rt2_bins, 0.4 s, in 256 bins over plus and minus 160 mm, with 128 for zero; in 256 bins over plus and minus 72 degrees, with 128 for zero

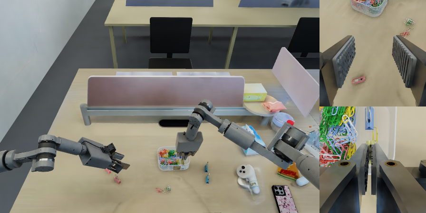R 554 -119 70, 26 2 -97, 6 -100 0, 3. L 454 138 172, 33 -56 -76, -86 -50 -1, 41. Camera -91 15 918, 76 -2 -65, -2 -100 1

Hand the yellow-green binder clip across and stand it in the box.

0 130 128 120 128 128 128 255 128 128 128 128 128 128 119
